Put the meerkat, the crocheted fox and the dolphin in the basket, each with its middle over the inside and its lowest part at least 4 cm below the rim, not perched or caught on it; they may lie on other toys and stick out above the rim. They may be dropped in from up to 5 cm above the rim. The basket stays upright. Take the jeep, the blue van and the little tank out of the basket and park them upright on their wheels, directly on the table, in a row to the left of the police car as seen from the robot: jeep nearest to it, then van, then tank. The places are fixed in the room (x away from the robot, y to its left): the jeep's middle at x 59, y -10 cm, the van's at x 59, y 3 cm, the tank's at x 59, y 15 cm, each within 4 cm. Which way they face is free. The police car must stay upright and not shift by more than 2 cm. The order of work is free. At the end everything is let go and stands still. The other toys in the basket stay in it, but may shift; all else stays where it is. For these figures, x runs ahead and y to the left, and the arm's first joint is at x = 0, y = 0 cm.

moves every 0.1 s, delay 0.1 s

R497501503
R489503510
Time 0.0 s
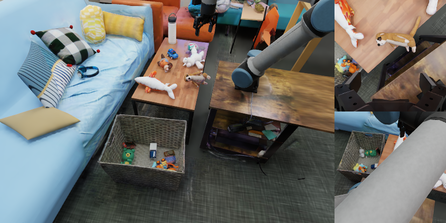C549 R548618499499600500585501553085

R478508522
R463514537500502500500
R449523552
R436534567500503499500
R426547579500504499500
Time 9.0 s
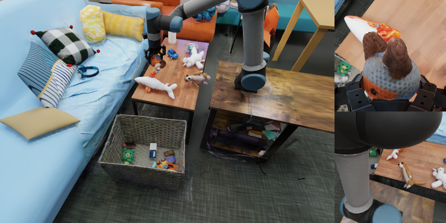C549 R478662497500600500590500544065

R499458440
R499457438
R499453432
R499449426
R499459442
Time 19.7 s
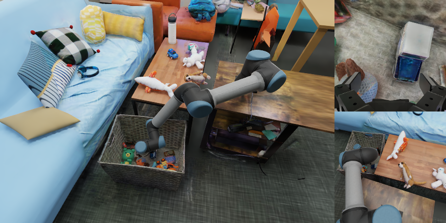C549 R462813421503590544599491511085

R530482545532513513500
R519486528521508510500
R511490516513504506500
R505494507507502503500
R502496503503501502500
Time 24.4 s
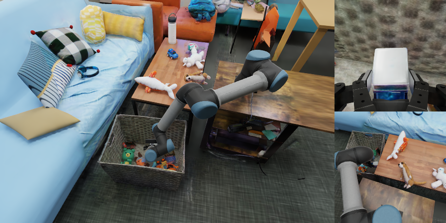C549 R471803428498575567600501502052

R502424499500495500490
R501416500501494500490
R500409500501493500490
R500429501501494500490
R500427501500494500490
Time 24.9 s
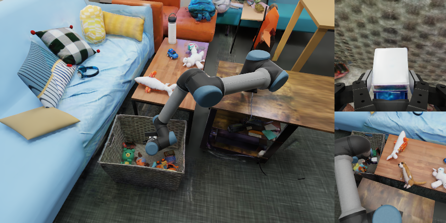C549 R471777427494574567600501508052

R500424501500494500490
R500417501500494500490
R500409500500493500490
R501429500500495500490
R501427500500494500490
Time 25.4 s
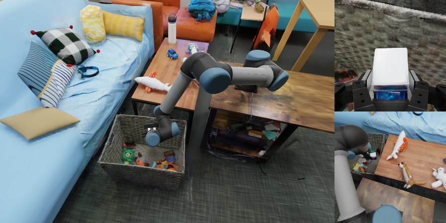C549 R471753427490575566599501514052

R501424500500494500490
R500417501501494500490
R500409501501493500490
R500429501501495500490
R501427504500494500490
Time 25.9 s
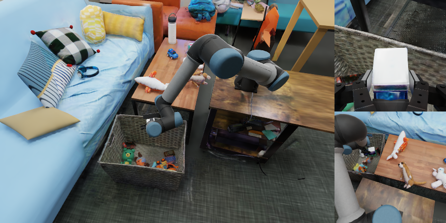C549 R471729427485574565598501520052

R502425506500494500490
R503419514500493500490
R504413521500493500490
R504432519501494500490
R505433527501491500490
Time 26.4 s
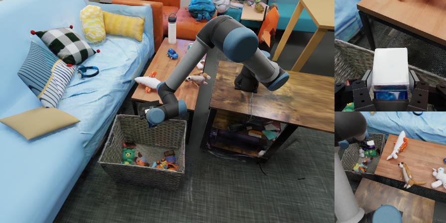C549 R471709429481575564596501526052

R505433534501487500490
R507431546500483500490
R508429555500479500490
R507446546500483500490
R509449552500482500490
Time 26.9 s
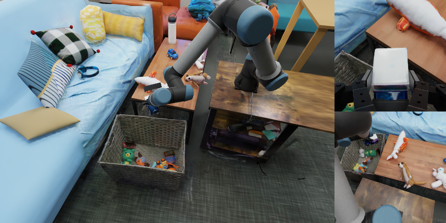C549 R473686442471575560591501542052

R510452558501481500490
R512451567501479500490
R513450574501478500490
R510461559500483500490
R511461561500482500490
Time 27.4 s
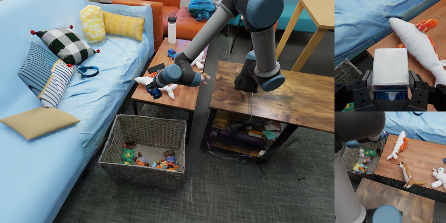C549 R476672460460575553580501560052

R511460563500482500490
R512456570500480500490
R513453576501478500490
R511463560501483500490
R511462561501482500490
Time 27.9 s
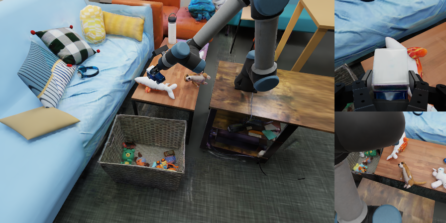C549 R478661477451575545569501573052

R512460563501482501490
R512458568500480500490
R513455572500479500490
R512460564500481500490
R511466555500484500490
